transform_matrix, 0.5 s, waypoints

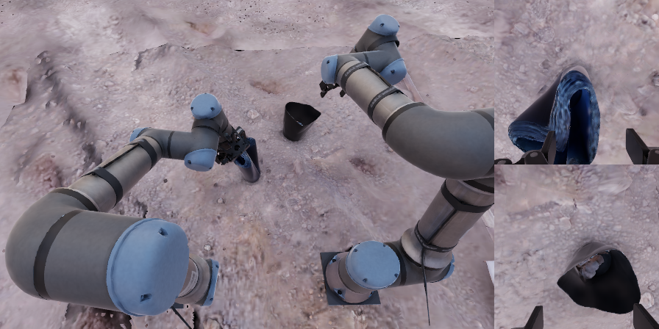R 617 -309 276, 11 24 -96, -20 96 22, 82. L 403 65 215, 15 -17 -97, -63 75 -23, 68. Camera -143 7 1046, 52 1 -86, -2 -100 -2
right matrix: -0.974 -0.198 0.106 0.617 -0.168 0.955 0.244 -0.309 -0.150 0.220 -0.964 0.276; gripper: 0.082
left matrix: -0.765 -0.626 0.154 0.403 -0.644 0.745 -0.172 0.065 -0.007 -0.231 -0.973 0.215; gripper: 0.068

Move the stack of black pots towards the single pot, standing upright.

right matrix: -0.974 -0.198 0.107 0.617 -0.168 0.955 0.244 -0.309 -0.150 0.220 -0.964 0.301; gripper: 0.087
left matrix: -0.765 -0.626 0.155 0.400 -0.644 0.745 -0.172 0.070 -0.008 -0.232 -0.973 0.241; gripper: 0.088
